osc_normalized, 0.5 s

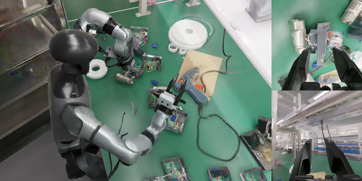R 375 -81 264, 60 54 59, 69 -73 -4, 23. L 247 180 87, 22 29 -93, 59 72 36, 40. Camera 74 -572 972, 15 56 -82, 96 -27 0

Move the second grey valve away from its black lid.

[0.000, 0.000, 0.000, 0.000, 0.000, 0.000, 0.43, 0.015, 0.019, -0.053, 0.001, 0.002, -0.003, 0.02]
